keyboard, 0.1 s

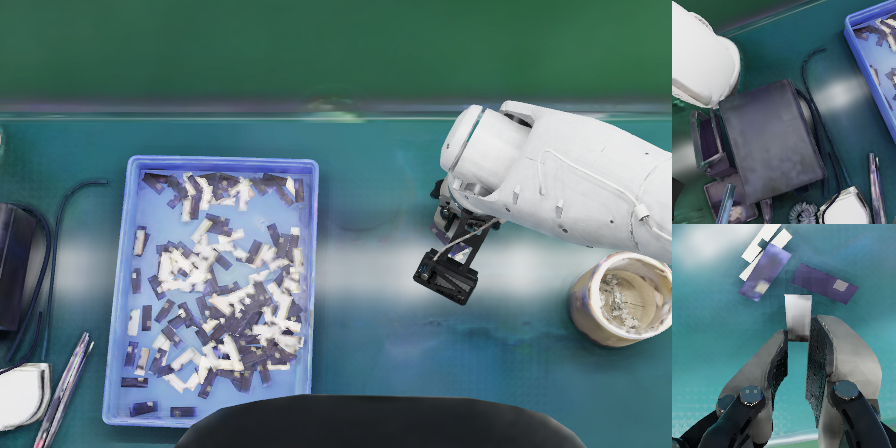R 160 958 263, -1 100 1, -89 -1 46, 10. L -448 691 175, 32 57 76, 93 -2 -38, 120. Camera 984, 0 97 26, 100 0 0

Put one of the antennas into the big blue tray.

R> r2 w1 x10
